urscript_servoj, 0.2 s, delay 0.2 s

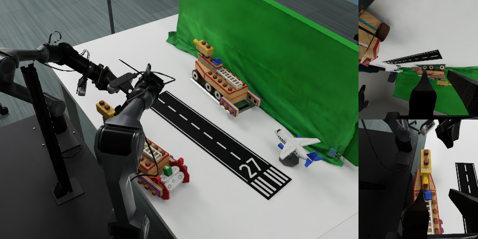R joints 44 88 -72 32 63 -69, 174 19 193, -12 54 -84, 98 20 -1, 63. L joints 23 54 -23 -58 46 -97, 237 253 132, 66 -39 -64, 44 90 -9, 52. Camera -192 -832 994, 41 62 -67, 84 -55 0
servoj([0.7761, 1.5386, -1.2579, 0.5652, 1.0956, -1.2057]) # right
rq_move(94) # right
servoj([0.4019, 0.9450, -0.3976, -1.0057, 0.8114, -1.6882]) # left
rq_move(121) # left

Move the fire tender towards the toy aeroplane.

servoj([0.6038, 1.5015, -0.9939, 0.7101, 1.0388, -1.5566]) # right
rq_move(25) # right
rq_move(119) # left
